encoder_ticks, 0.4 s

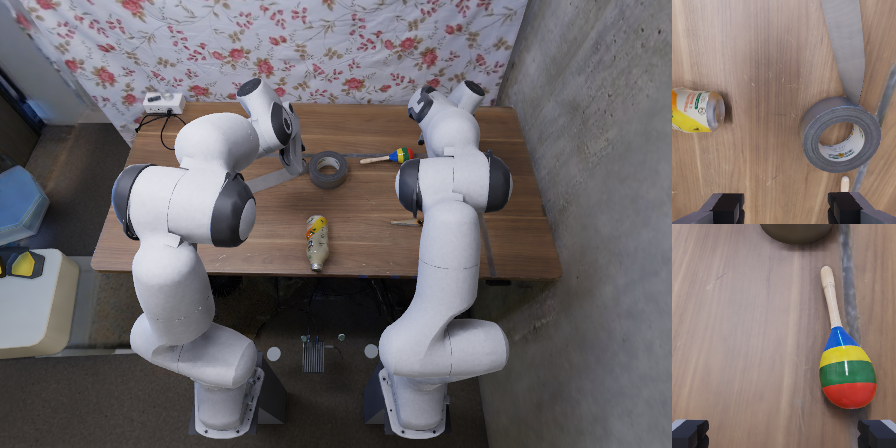R joints 2 44 -16 -87 34 120 -79, 688 -328 124, -2 31 -95, 100 8 1, 75. L joints -18 15 5 -117 -34 134 -40, 579 66 234, 3 -39 -92, 100 9 0, 42. Camera -185 -22 1163, 50 -1 -87, 0 -100 1
2075,2546,1861,1057,2434,3416,1146,75,1839,2215,2107,712,1666,3577,1593,42

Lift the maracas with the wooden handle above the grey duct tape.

2077,2608,1865,1173,2411,3380,1191,75,1839,2215,2107,712,1666,3577,1593,42
